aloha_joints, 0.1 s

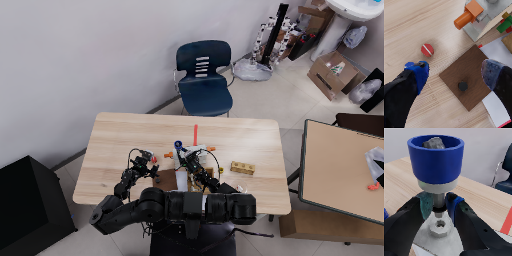R joints 21 9 -59 62 25 -9 20, 352 100 185, 76 64 -4, 64 -76 -1, 14. L joints 28 -61 -4 110 -52 -11 29, 270 229 182, 63 -32 -71, -45 -89 0, 59. Camera -176 15 1324, 50 2 -86, 4 -100 1
[0.481, -1.058, -0.064, 1.912, -0.907, -0.190, 0.501, 0.63, 0.372, 0.150, -1.025, 1.085, 0.442, -0.152, 0.357, 0.15]

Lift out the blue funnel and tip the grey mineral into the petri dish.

[0.481, -1.058, -0.064, 1.912, -0.907, -0.190, 0.501, 0.63, 0.352, 0.171, -1.030, 1.141, 0.435, -0.175, 0.322, 0.00]
